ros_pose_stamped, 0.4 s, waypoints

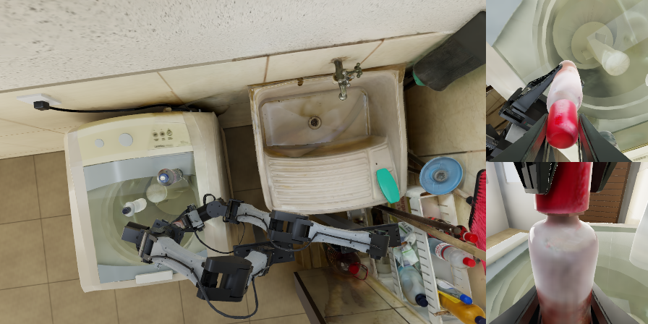R 129 491 128, -30 95 -4, 95 30 2, 38. L 130 489 217, -1 -3 -100, 54 84 -3, 27. Camera 287 228 1379, 4 -1 -100, -14 -99 0
right_pose: {position: {x: 0.1291, y: 0.4911, z: 0.1281}, orientation: {x: -0.418, y: -0.586, z: -0.416, w: 0.556}}
right_gripper: {position: 0.0381}
left_pose: {position: {x: 0.1297, y: 0.4895, z: 0.2167}, orientation: {x: 0.281, y: 0.960, z: -0.014, w: 0.001}}
left_gripper: {position: 0.0272}

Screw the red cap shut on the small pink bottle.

right_gripper: {position: 0.0000}
left_pose: {position: {x: 0.1285, y: 0.4859, z: 0.1994}, orientation: {x: 0.342, y: 0.939, z: -0.023, w: -0.004}}
left_gripper: {position: 0.0000}
